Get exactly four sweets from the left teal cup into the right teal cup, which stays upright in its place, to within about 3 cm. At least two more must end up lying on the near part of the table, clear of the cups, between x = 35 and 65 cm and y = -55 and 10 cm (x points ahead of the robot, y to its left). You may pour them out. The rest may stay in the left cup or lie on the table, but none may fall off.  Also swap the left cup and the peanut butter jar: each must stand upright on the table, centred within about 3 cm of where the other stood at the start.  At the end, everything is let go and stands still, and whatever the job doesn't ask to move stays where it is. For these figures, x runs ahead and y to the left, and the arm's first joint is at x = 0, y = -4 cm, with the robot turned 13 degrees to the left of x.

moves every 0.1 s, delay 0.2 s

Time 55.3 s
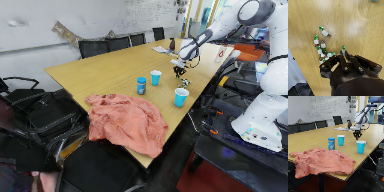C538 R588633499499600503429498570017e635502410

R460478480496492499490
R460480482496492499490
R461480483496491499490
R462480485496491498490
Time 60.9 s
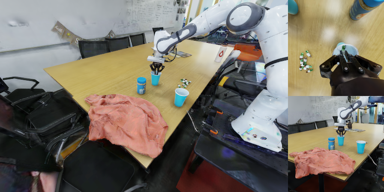C538 R532624478501600497407502537017e616511407

R498501506502500501511
R498500506
R499493505
R499488504
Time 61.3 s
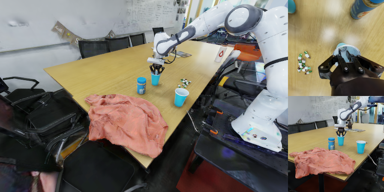C538 R532625478501600497407502537028e615512407

R500474503
R501462502
R508458498501498500507
R515459494501496500506
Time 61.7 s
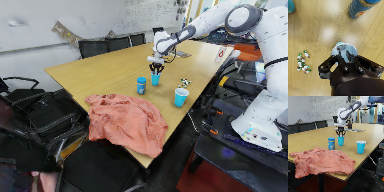C538 R531621480500600499407501538028e616511407

R528471490500492500505
R541483486499488500500
R551493483498486500500
R555497482498485501500
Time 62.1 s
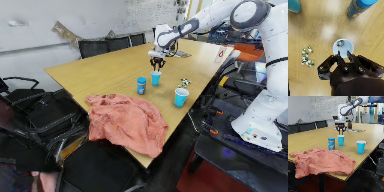C538 R535612481502600501406501534034e619505404

R554499482499485503500
R553500481499485503500
R552502480499486504500
R551503480499487504500
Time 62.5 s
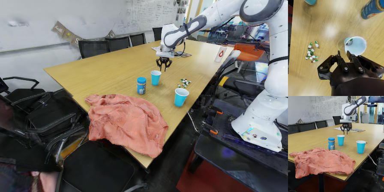C538 R550612480504600500402504522034e626499402

R550506480500488504500
R550508481500489504500
R549509482500490504500
R549509483500491504500
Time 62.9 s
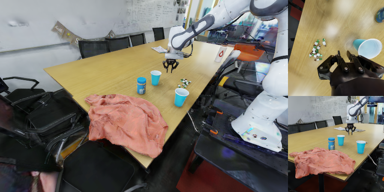C538 R564615478504600499401504511034e632494399

R548509485500491504500
R545507486501492503500
R536504487501493503500
R529505489501494503500
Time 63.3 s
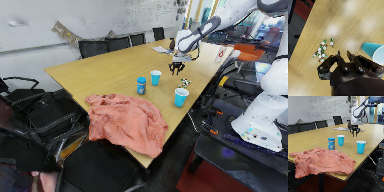C538 R577620476503600498400503503034e636491397

R523506490501495504500
R520507492501496504500
R518507493501497504500
R515504494501497503500
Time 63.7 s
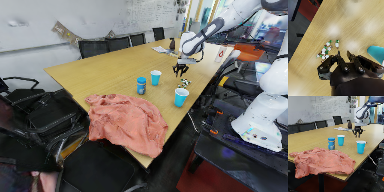C538 R584623474503600498400503498034e639489396

R511504495502498503500
R508504496502498503500
R507505496502498503500
R507507497501498503500
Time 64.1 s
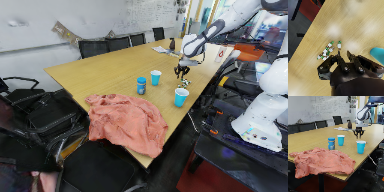C538 R586625473503600498400503497034e639489396

R507507498501499503500
R506505499501499503500
R505503500502499503500
R504502500502499503500
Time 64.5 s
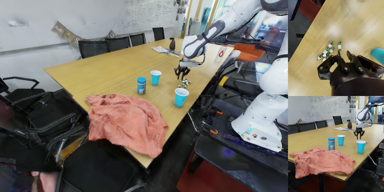C538 R587627473503600498400503497034e639490396

R504501499502498503500
R505501499501498502500
R505501499
R505500499
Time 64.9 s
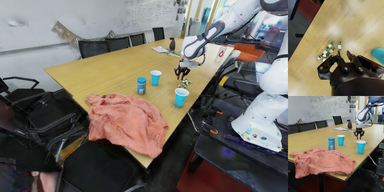C538 R586627473502600498400502497034e639490397

R505500499
R505500499
R505500499
R505500499
R504500499
R502499498
R500498497
R499496497
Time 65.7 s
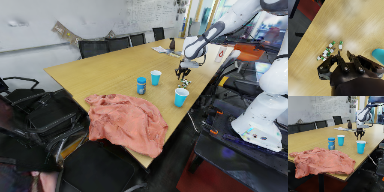C538 R588628473501600499400501495034e639490397

R499496498
R500496499
R500497499
R500498499
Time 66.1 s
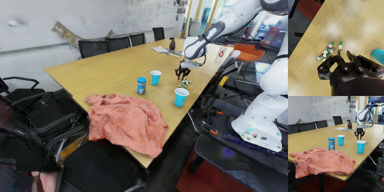C538 R588628473501600499400501495034e639489396

R500498499
R500498499
R500498499
hold
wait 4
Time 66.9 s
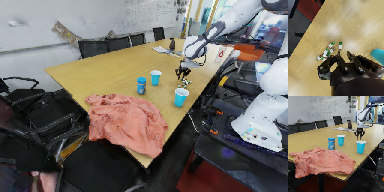C538 R588627473501600499400501495034e639489396

hold
R500507500500503500506
R499513499500505500506
R499525499500508500505
R497536499500511500500
R496542500500511500500
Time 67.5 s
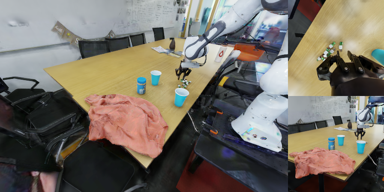C538 R588629472501600499400501497040e639490396

R495545501500509500500
R496537503500506500500
R496529504501504500500
R496521506
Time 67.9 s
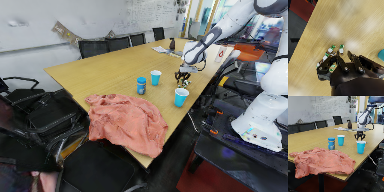C538 R588639470500600498400500505040e637493400

R496516507
R496513507
R496512507
R496512507
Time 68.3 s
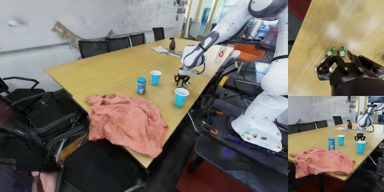C538 R588643470499600499400499506040e635495402

R496513507
R496513507
R496513507
R496513507
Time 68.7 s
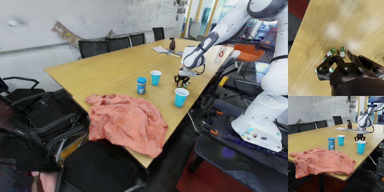C538 R588644470499600499400499506040e635496403

R496512508
R496511508
R496511508
R496507508501501498460
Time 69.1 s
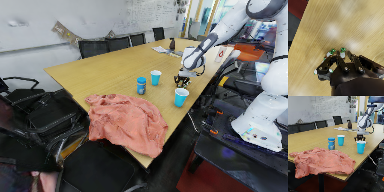C538 R588646470499600499400499506040e635496404

R496503508501501498460
R496501508501501498463
R497501507501501498472
R498501506500501498481
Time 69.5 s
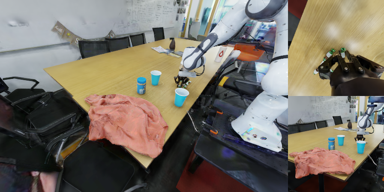C538 R588646470499600499400499506019e635497404

R498502506500501498481
R498495505500501498481
R498489505
R498476504
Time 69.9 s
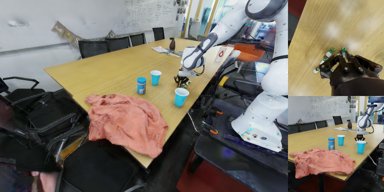C538 R588645471499600499400499506019e635496403

R498465503
R491458502499502498490
R485456502499504498490
R475461502498506499490
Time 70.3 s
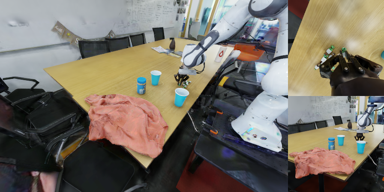C538 R587638472499600501400499506019e635494400

R468466502498507499490
R462472503498508499490
R460475504498508499490
R460476505498509499490
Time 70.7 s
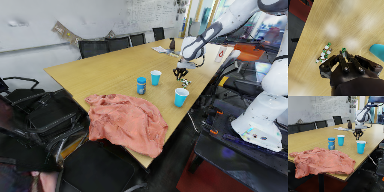C538 R580626473499600501400499510019e635490395

R460476507498509499490
R461476508498509499490
R460477508498509499490
R458481509498510499490
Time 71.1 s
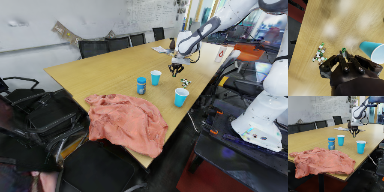C538 R569618474499600501401499516019e633490394

R456485509497510498490
R454492510497510498490
R452497512497509498490
R452503513498509499490
